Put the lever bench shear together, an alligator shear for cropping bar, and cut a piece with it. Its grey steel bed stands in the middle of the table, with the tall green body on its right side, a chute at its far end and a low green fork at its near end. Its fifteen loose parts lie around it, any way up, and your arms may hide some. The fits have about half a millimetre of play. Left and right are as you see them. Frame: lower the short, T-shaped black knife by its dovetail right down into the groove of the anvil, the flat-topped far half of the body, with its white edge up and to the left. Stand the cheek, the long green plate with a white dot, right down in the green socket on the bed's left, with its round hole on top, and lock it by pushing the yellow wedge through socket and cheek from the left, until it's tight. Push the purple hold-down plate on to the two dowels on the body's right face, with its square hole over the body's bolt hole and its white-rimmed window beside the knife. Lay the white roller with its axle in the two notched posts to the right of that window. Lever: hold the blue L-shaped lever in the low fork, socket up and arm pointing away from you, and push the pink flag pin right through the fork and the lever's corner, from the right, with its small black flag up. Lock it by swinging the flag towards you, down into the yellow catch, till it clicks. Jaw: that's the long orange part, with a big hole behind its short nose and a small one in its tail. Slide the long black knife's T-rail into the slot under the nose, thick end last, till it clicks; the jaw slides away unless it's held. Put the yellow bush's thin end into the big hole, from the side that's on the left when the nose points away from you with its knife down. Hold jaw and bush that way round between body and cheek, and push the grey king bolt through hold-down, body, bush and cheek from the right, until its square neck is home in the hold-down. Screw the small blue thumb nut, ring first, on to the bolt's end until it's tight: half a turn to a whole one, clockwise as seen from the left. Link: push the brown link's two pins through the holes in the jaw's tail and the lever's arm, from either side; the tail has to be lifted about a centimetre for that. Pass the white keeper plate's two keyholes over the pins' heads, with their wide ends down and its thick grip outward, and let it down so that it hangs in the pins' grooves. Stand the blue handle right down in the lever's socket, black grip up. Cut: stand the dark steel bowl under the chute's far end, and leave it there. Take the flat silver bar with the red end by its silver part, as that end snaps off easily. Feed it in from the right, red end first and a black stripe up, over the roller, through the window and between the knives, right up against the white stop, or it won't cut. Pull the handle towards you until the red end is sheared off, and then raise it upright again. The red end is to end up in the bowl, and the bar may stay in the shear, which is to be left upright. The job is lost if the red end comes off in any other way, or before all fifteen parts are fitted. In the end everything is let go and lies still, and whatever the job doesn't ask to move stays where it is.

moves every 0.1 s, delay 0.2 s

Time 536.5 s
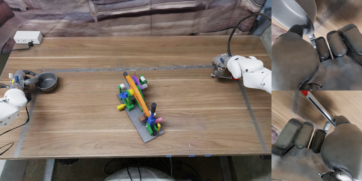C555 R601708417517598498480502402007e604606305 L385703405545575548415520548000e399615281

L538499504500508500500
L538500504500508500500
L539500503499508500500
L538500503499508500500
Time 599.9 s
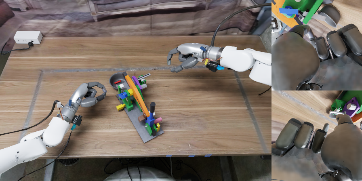C555 R537668394450586489526503404026e618602295 L469688374588540525469507595000e398630266

L514519511498486498500
L518513510498491499500
L516508511499494499500
L511507509499495500500e515515498
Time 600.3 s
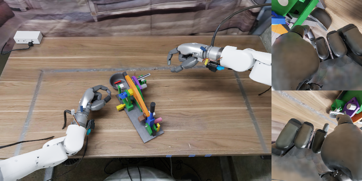C555 R537668394450586489526503404026e618602295 L474696379582538543450511586000e405638267

L506505505500496500500e510513494
L504502504
L505501505
L504499504
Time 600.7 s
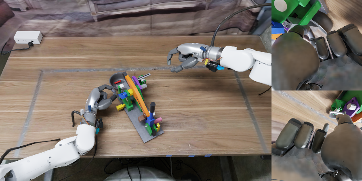C555 R537668394450586489526503404026e618602295 L478698382580538547445512583000e410643267

L504498503
L504498504e504506495
L505498504e505507494
L503500503
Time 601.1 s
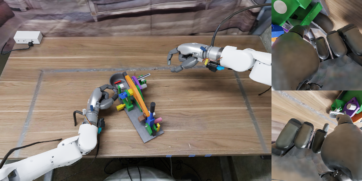C555 R537668394450586489526503404026e618602295 L480699383579538548445512583000e412644267

L504500503
L505500503
L504500502
L503499501
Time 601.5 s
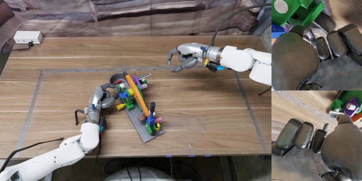C555 R537668394450586489526503404026e618602295 L481699384579538548444512582000e413646266

L503499500
L502499500
L502499500
L502499500
L502499500
L502499500
L503499501
L504499501
L504499501
L503499501
L497499497
L490499494
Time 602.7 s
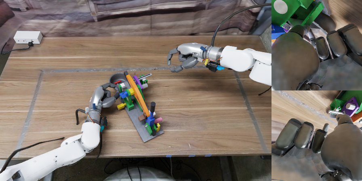C555 R537668394450586489526503404026e618602295 L482699385579538548444512582000e414646267

L478495488
L470492485e476492479
L466478484500500500540e468484475
L465467483500500500540
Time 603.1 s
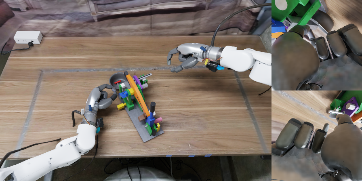C555 R537668394450586489526503404026e618602295 L477697381579538548445512583000e409643264

L465461483500500500539
L467461482500500500520
L468462482500500500508
L468462482
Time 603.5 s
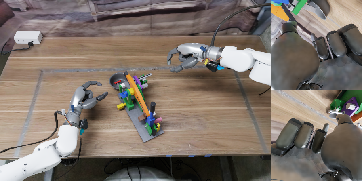C555 R537668394450586489526503404026e618602295 L463685374579538548445512582050e397633255

L481477489
L494492496e496495492
Le500503495
hold
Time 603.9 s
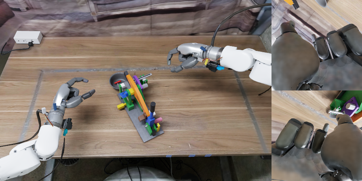C555 R537668394450586489526503404026e618602295 L453674369579538548445512582054e388621249

hold
hold
hold
hold
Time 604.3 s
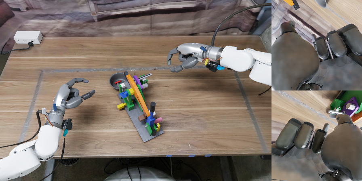C555 R537668394450586489526503404026e618602295 L454674369579538547445512582054e388622248

hold
hold
hold
hold
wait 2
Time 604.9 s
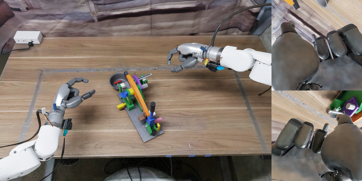C555 R537668394450586489526503404026e618602295 L454673369579538548445512582054e388622248

hold
hold
hold
hold
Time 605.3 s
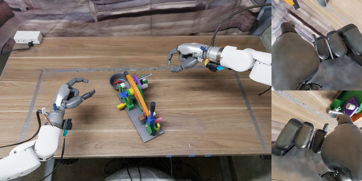C555 R537668394450586489526503404026e618602295 L454674369579538548445512582054e388622248

done
